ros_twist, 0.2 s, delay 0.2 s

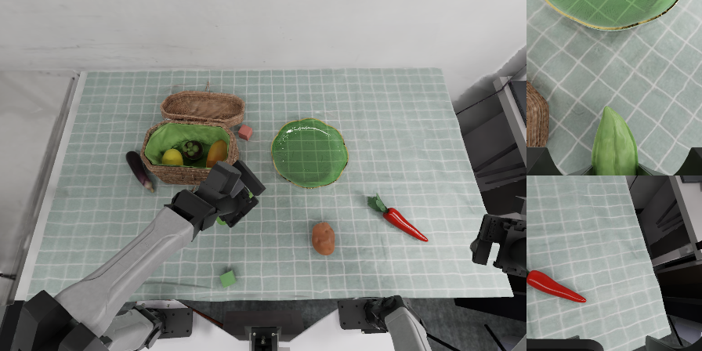R 145 -495 208, 45 -35 -82, -27 -93 25, 74. L 290 77 66, 27 -38 -88, -80 -60 2, 41. Camera 149 0 755, 33 -1 -94, -4 -100 0

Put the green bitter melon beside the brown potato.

right_twist: {linear: {x: 0.000, y: 0.000, z: 0.000}, angular: {x: 0.00, y: 0.00, z: 0.00}}
right_gripper: {position: 0.074}
left_twist: {linear: {x: 0.002, y: 0.002, z: 0.002}, angular: {x: 0.01, y: -0.02, z: 0.00}}
left_gripper: {position: 0.000}
